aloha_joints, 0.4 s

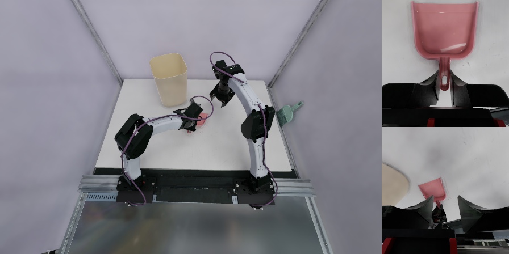R joints 22 130 136 -81 10 60, 436 -127 160, 29 -8 -95, -62 -78 -13, 62. L joints -43 109 72 -21 -14 -24, 335 27 41, 53 -16 -83, -28 -96 1, 26. Camera -121 12 835, 50 2 -87, 2 -100 -1
[-0.758, 1.911, 1.252, -0.372, -0.243, -0.415, 0.27, 0.392, 2.277, 2.367, -1.419, 0.178, 1.056, 0.65]

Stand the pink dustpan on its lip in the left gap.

[-0.761, 1.878, 1.325, -0.491, -0.244, -0.413, 0.00, 0.392, 2.277, 2.368, -1.419, 0.177, 1.056, 0.65]
